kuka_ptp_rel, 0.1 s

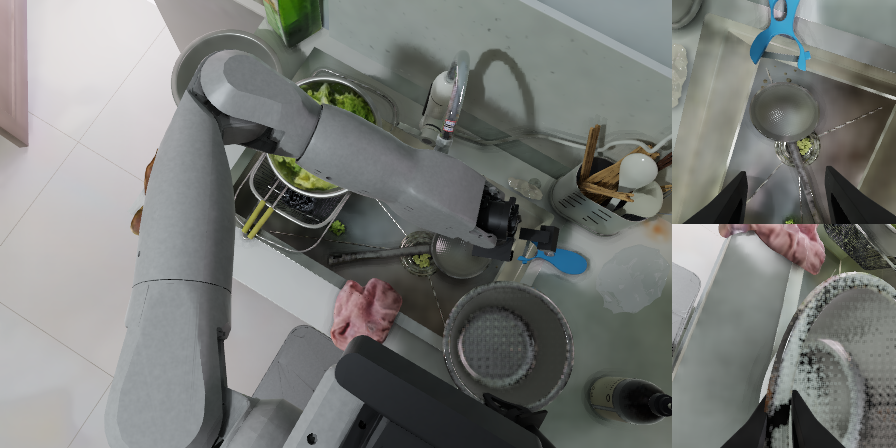R joints 48 -11 -17 137 31 33 72, 218 -187 105, 31 71 -63, 80 16 58, 12. L joints 81 30 -108 -106 85 54 -17, 494 -66 116, 20 -24 -95, -94 -31 -12, 48. Camera 142 88 1202, 20 11 -97, 50 -87 0

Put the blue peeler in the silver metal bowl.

R: PTP_REL {A1 -0.09, A2 -0.01, A3 0.02, A4 0.01, A5 0.20, A6 -0.11, A7 0.08}
R: GRIP(0.0)
L: PTP_REL {A1 0.42, A2 -1.78, A3 -0.16, A4 1.91, A5 -1.23, A6 -0.16, A7 2.41}
L: GRIP(49.2)
